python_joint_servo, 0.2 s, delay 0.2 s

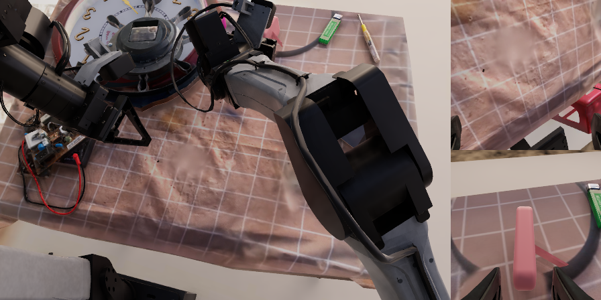R joints 43 145 109 -6 49 33, 530 88 45, 87 -22 -44, -24 -97 2, 39. L joints 24 90 71 -83 27 40, 238 250 135, 2 -50 -87, -24 -85 48, 97. Camera 61 -3 549, 39 20 -90, 23 -97 -12
right.servo_j([0.748, 2.526, 1.898, -0.113, 0.852, 0.584])
right.gripper.move(0.039)
left.servo_j([0.414, 1.573, 1.238, -1.442, 0.477, 0.700])
left.gripper.move(0.097)

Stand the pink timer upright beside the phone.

right.servo_j([0.740, 2.546, 1.915, -0.076, 0.855, 0.555])
right.gripper.move(0.000)
left.gripper.move(0.098)
